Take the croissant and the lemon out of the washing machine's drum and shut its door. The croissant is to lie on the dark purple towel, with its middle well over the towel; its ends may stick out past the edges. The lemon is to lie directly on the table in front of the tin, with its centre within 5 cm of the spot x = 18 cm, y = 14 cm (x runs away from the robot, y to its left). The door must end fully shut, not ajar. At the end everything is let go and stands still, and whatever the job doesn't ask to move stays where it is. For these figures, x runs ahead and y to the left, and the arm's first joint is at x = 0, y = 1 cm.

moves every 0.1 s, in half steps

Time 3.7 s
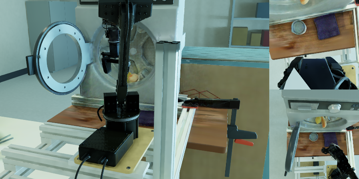C517 R484555467504599515412496547051

R508508519503494495500
R517516545506488489500
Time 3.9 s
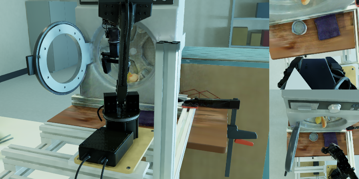C517 R484556469505599516411497545051

R525524562507484484500
R530528569509482482500
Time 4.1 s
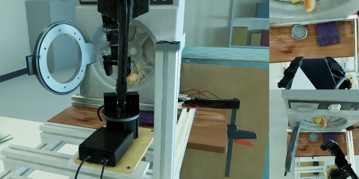C517 R486559474509598519408501538051

R527522560509486486500
R526520556507488486495
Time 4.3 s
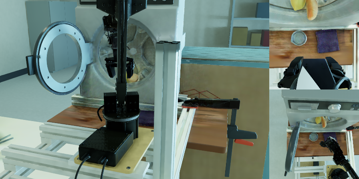C517 R487561480512597522406504533050

R526518556507486486495
R524518548506490489500
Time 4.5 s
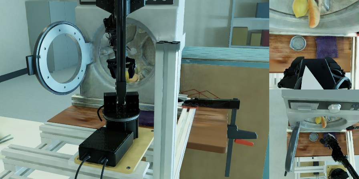C517 R489562483514596525405507529047

R521514541504492491500
R517510531505494493500
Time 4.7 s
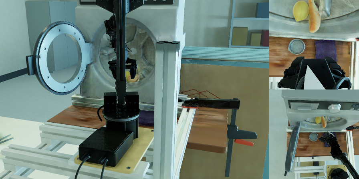C517 R490564487516595526404509526047

R514506528505496495500
R515506525505496495500
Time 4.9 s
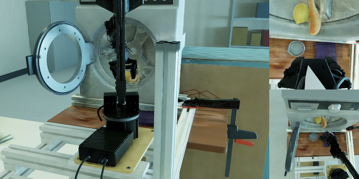C517 R491564489517595527404510525047

R515506525505494493500
R515506522503496493500
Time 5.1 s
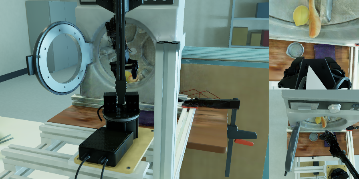C517 R491565490518594528403512523047

R513506524503496495500
R513506524505496495500
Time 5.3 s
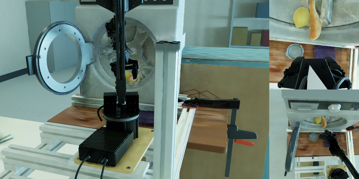C517 R492566492519594529403513521047

R515506522505496495500
R511504516
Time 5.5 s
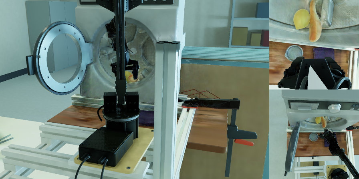C517 R492566493519593530403514520047

R508500511
R508500511
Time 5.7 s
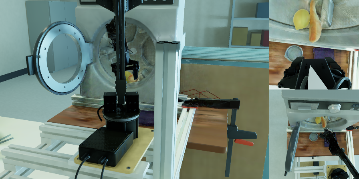C517 R492566493520593530403514520047

R508500511
R508500511
R508500511
R508500511
R508500511
R508500511
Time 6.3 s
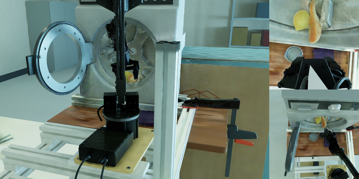C517 R493566493520593531403514520047

R507500507
R505500503
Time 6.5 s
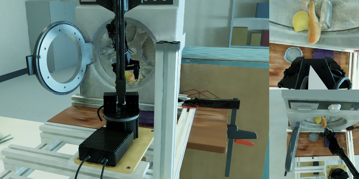C517 R493566494520593531403514520047

hold
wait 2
R506506517500510500500
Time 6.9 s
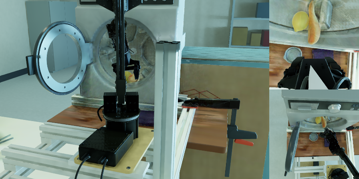C517 R494566494521593531403514521047

R509510535500518500500
R511516545500524500500
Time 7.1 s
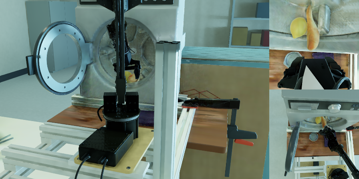C517 R494567499523592531405514528047

R511518543498524500500
R508514529498518500500
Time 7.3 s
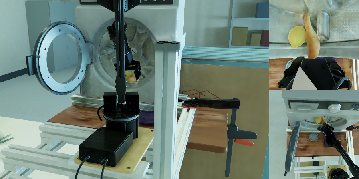C517 R495568503524592530407513534047

R510512520498512500500
R510512518496508501500
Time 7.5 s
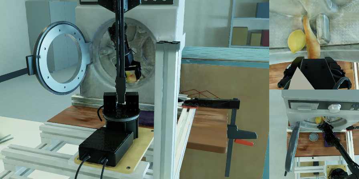C517 R496569506525592529408513536047

R509510516496508501500
R508508511498508500500
